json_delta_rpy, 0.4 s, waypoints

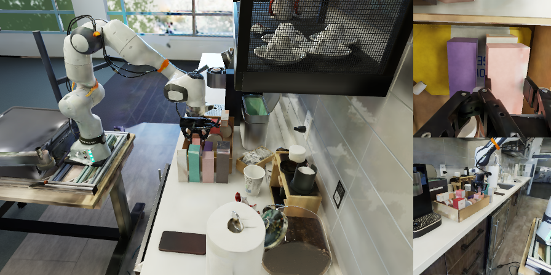R 551 -43 110, 0 0 -100, -100 -3 0, 42. Camera 729 -1108 862, -10 83 -55, 99 12 0

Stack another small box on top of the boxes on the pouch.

{"arm": {"position": {"x": 0.3, "y": 0.0, "z": -0.2}, "grip": 0.64}}
